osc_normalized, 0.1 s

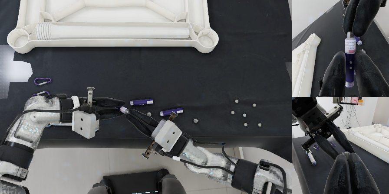R 269 -6 126, 65 76 -1, 75 -65 9, 3. L 290 23 113, 3 -93 -35, -81 18 -56, 12. Camera 149 -8 719, 26 -5 -96, -11 -99 3

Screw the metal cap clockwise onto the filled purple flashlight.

[0.001, 0.000, 0.004, 0.067, 0.069, -0.063, 1.00, 0.003, 0.000, -0.001, 0.000, 0.000, 0.000, 1.00]
